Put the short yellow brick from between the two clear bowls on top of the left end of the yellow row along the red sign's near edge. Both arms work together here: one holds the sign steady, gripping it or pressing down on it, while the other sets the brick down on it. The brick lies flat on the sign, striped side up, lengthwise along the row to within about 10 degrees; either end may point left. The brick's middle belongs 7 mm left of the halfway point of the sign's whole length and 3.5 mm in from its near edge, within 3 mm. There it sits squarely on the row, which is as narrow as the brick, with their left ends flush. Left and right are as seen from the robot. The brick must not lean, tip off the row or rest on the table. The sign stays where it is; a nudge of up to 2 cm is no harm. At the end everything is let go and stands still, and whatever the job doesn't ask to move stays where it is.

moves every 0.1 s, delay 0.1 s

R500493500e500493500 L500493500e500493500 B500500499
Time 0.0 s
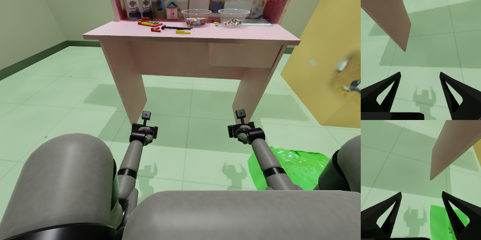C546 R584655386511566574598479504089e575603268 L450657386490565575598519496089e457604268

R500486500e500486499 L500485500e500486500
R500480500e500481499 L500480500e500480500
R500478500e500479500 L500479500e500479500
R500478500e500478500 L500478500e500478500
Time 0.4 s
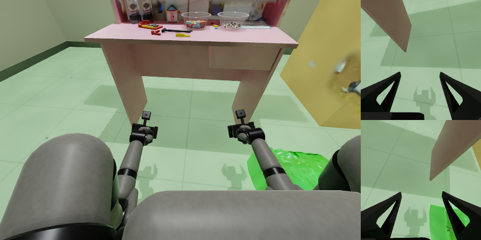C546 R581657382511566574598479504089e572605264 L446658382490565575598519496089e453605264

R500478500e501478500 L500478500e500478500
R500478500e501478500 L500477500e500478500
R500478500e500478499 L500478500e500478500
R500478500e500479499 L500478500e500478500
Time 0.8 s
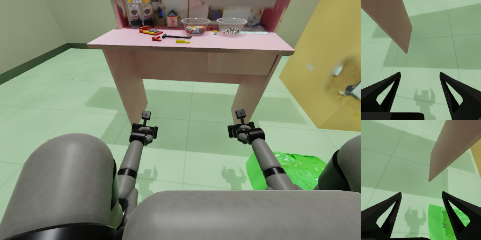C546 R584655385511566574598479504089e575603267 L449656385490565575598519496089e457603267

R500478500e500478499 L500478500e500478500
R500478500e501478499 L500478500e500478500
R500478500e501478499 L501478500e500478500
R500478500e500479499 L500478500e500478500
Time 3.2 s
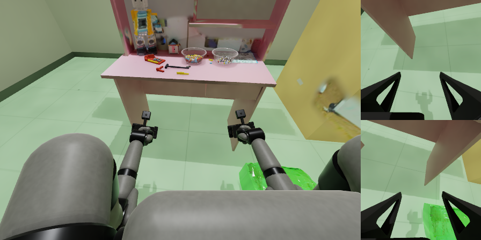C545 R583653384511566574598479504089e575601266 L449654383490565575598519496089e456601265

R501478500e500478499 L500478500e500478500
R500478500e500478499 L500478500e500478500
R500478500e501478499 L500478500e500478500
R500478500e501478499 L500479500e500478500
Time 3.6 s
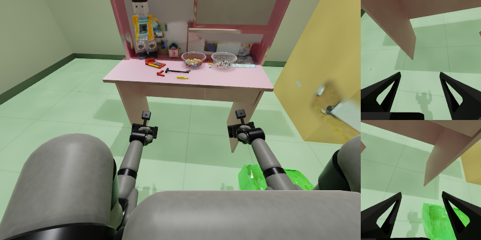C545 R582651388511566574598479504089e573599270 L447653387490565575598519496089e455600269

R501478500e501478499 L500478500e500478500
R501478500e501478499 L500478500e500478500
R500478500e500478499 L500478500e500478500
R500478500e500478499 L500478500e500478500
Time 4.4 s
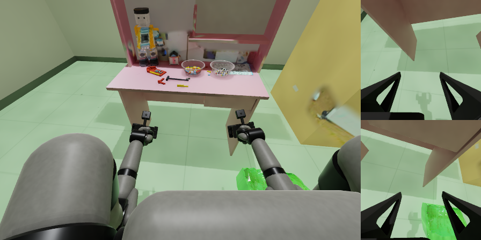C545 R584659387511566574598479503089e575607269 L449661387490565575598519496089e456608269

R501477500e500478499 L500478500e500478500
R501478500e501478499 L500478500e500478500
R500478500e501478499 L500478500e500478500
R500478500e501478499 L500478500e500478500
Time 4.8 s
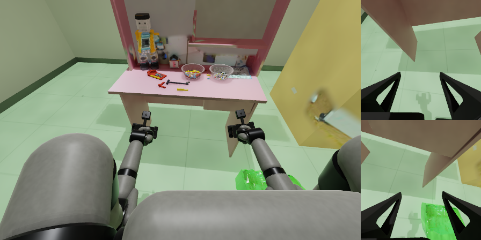C546 R583656385511566574598479504089e575604268 L448657385490565575598519497089e456604267

R500478500e500478499 L500478500e500478500
R501478500e500478499 L500478500e500478500
R500478500e501478499 L500479500e500478500
R500478500e501478499 L500478500e500478500
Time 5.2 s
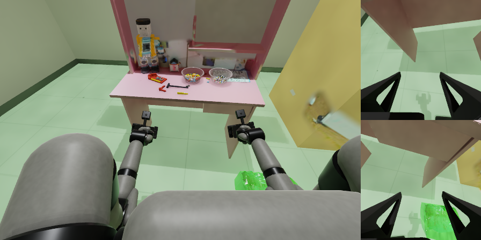C544 R581650385511566574598479504089e572598268 L446651385490565575598519496089e454599267

R501478500e501478499 L501478500e500478500
R501478500e500478499 L500478500e500478500
R500480500e500480499 L500480500e500480500
R500487500e501487499 L500487500e500487500
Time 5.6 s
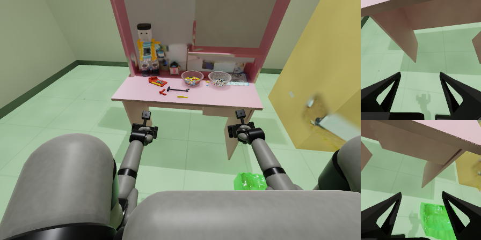C545 R584652386511566574598479504089e576600268 L449653385490565575598519496089e457601268

R500494500e501494499 L500494500e500494500
R500498500e501498499 L500498500e500498500
Re501499499 Le500499500
Re501499499 Le500499500
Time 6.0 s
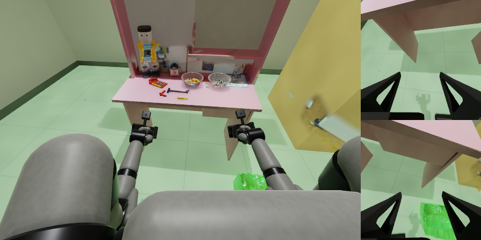C546 R584654384511566574598479504089e576601266 L449655384490565575598519496089e456602266

R501498500
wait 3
R503494495498494499495 L513493496498506501495
R505489491496488499495 L527488492497512502495
R505489491497488499500 L528488493498512502500
R506492489496488498494 L524491490497511502494
R504492486495486499494 L527491487495513503494
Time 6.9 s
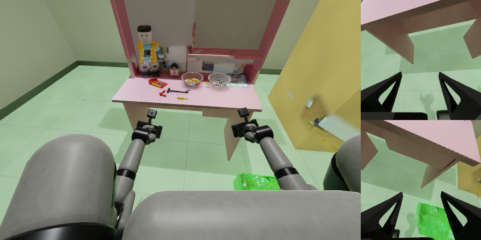C546 R586649382503568574596477517083e583599264 L458651382499567574596521483083e453602265

R504493488496488499500 L525491490496511503500
R505492489496488499495 L524489492497511503494
R504491487495486499495 L526485492497513503494
R504491489496488499500 L524486493498512502500
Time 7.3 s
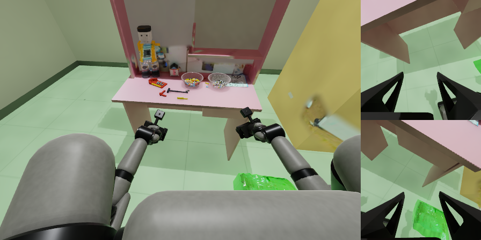C546 R587646378491572569591477535074e593595261 L469648377508572569591522466074e448600264

R504491490496488499494 L522486493498512503494
R503489489496485499494 L525487491496513504494
R504489491497487498500 L525487493497511503500
R505488491496488498494 L523484495498511503494
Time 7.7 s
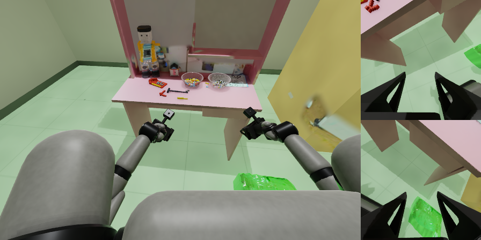C546 R589643374481576562583478552067e602588259 L480644374518575564583523450067e444596266

R503487489495486499494 L526485492497513504494
R503486492497488499500 L524487493498512503500
R505485493498488499494 L523485495498511502494
R503486490496485499494 L524486492497512503494
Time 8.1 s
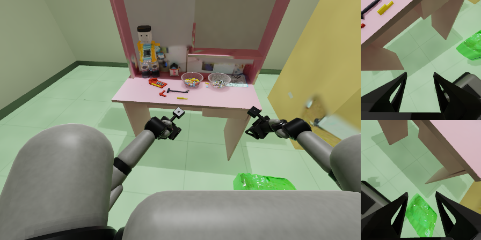C546 R591639370473579555573480566059e608581258 L491639370525578557573523436059e441592270

R504488491497487499500 L524486493498511503500
R505486493497488499494 L523484494498511503494
R504486489496486499494 L525485492497513504494
R505488491496488498500 L524486494498512502500
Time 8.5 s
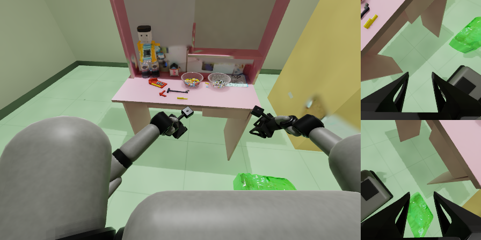C546 R592635366464582545559482579050e613574257 L501635366531582549561522424050e440587275

R507487492496488498495 L522485496498511503494
R506487490496486498495 L527484493497513503494
R506489491497489498500 L525486493497511503500
R506488491496488498494 L524485496498510503494
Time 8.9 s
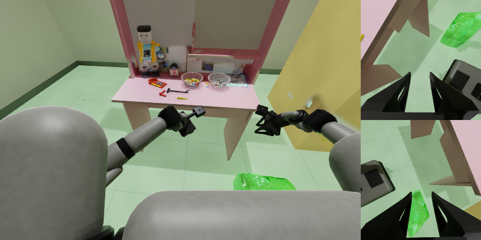C546 R594631362460585534544485589043e617567258 L512630363537584539545520413043e440580282

R506487489495486499494 L527486493497513503494
R507487492497488498500 L526487493498511502500
R507488491497488498494 L525484496499511502494
R506488488495486498494 L529485493497513503494
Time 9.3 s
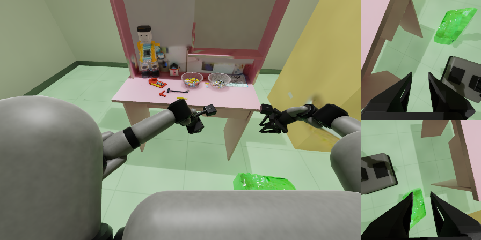C546 R596626359456587523528489595036e619562258 L522625359539587530531518407036e443574289

R507488492496489498500 L526486493498512502500
R507487493497488498494 L527483496499511501494
R506490490496487498494 L526487494498511502494
R507491490496489498500 L526487493498512502500
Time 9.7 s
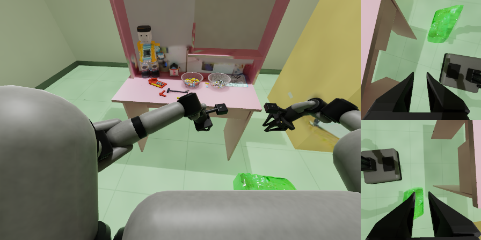C546 R598622355454588511511494599026e619559260 L532621356540589519516514402027e447568295

R504493495498493498500 L518488497500508501500
R504494496498494498495 L512491499500505501494
R504495494498493499495 L512495497498505502494
R504494495498494499500 L514494496499506501500
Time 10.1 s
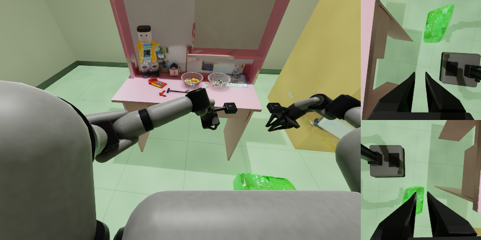C546 R599619353454589503500496600021e619557261 L538618354540591513506512401021e451564299

R503495496498495499500e501488504 L513492498500506501500
R502495497499496499500e501487504 L509495497500505501500
R503494498499497499500 L508496498499504501500
R503493500500497499500 L508495498499504501500
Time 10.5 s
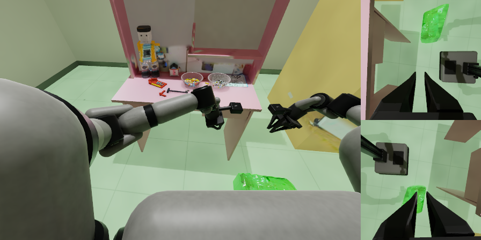C546 R600619351455589498494499600019e620554262 L542616353540591509499511401019e454561301

R502494498499496499500 L508495498500504501500
R502496497499496499500 L508495498500503500500
R502497498e501491503 L505497499
R501498499e501491502 L502499500
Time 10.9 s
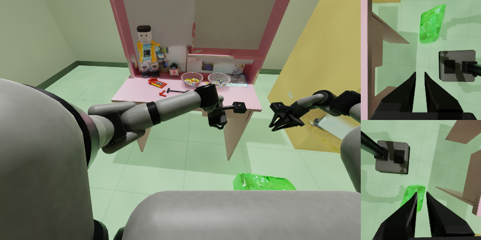C546 R600617350456590496490500599019e620553263 L545615352540591507496510401019e455560302

R501497501 L501499500
R501495503 L501498500
R500496502 L502498500
L502498500
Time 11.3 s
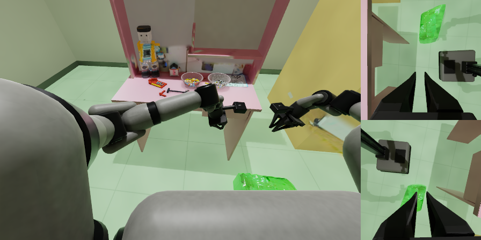C546 R601617350457590495489500599019e620552263 L545615352540591507495510401019e455560302

hold
hold
B505500500
B510501500
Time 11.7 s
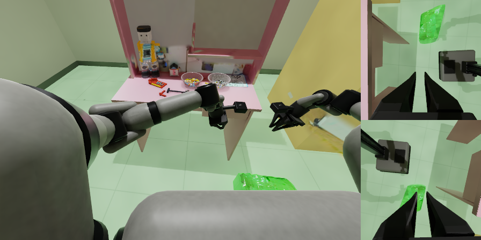C546 R601617350456590496489500599019e620552264 L545615352540591507495510401019e456560302

B515501500
B518501500
B519502500
B519502500
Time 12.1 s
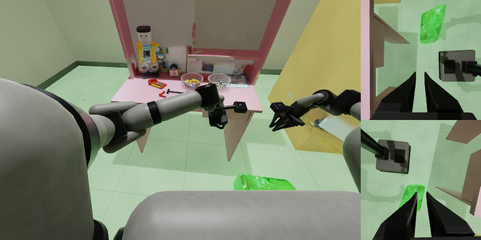C546 R600619349456590496490500600019e619553261 L545616351540591507494510401019e455561302

B519502500
B519502500
B519502500
B519502500
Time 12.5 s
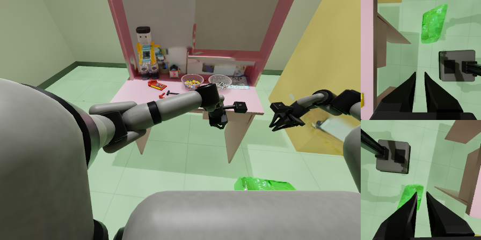C545 R599617351456590496491500600019e617552264 L544615354540591506493510401019e453560305

B519502500
B519502500
B519502500
B519502500
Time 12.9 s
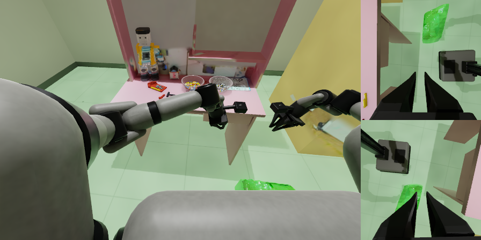C545 R600621353457590495489500599019e620555266 L545619354540591507496510401019e455563303

B519502500
B519502500
B519502500
B519502500
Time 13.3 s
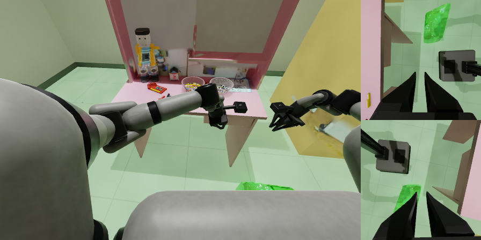C545 R606620352456590496489500599019e625554265 L550618354540591507495510401019e461562304

B519502500
B519502500
B519502500
B519502500
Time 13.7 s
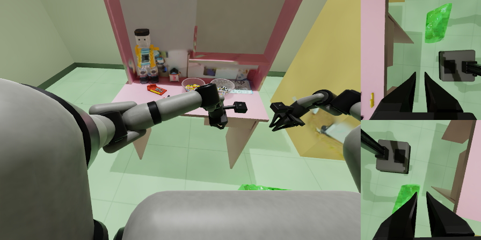C545 R602616355456590495489500599019e621551268 L547614356540591507495510401019e457559306

B519502500
B519502500
B519502500
B519502500
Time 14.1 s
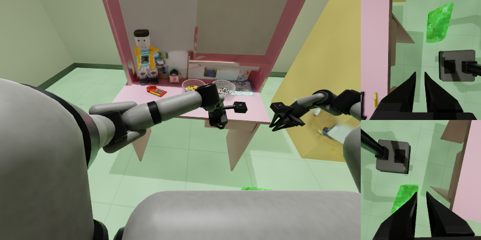C545 R597619350456590496490500600019e615553263 L542616352540591507494510401019e451561303

B519502500
B519502500
B519502500
B519502500
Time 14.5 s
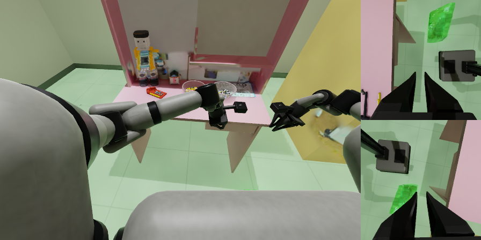C545 R601620351456590496490500599019e620555264 L546618353540591507495510401019e456563303

B519502500
B519502500
B519502500
B519502500
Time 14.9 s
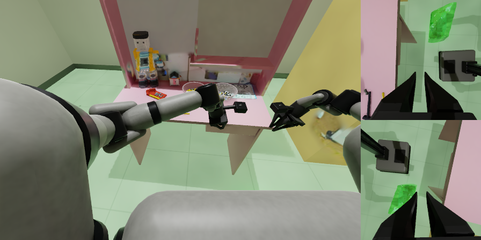C545 R600618351456590495489500599019e619552264 L545615353540591507495510401019e455560303

B519502500
B519502500
B519502500
B519502500
